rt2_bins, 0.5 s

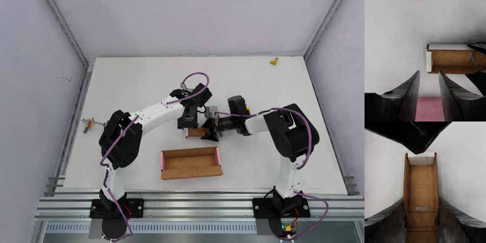R 311 -31 18, 2 93 -37, 100 -2 0, 46. L 314 37 65, 37 4 -93, 1 -100 -4, 26. Camera -167 21 946, 50 4 -87, 0 -100 -4

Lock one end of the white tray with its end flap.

0 130 128 129 127 128 128 59 129 128 128 128 128 128 174
